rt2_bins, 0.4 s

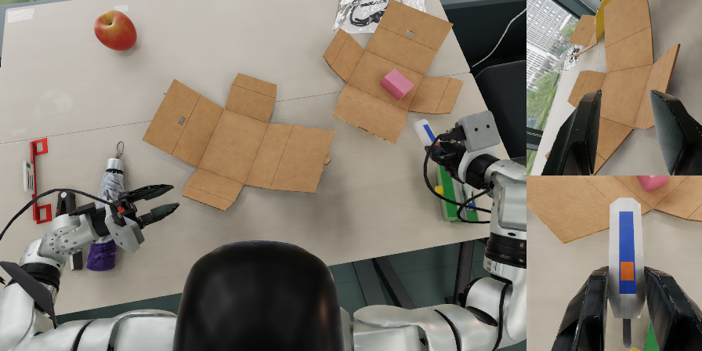R 314 -324 117, 66 20 -72, 28 -96 0, 24. L 217 174 107, 41 -89 -20, -63 -12 -77, 35. Camera 76 3 671, 31 0 -95, 0 -100 0

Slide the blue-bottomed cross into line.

0 105 99 111 127 125 100 223 127 133 128 141 104 144 148
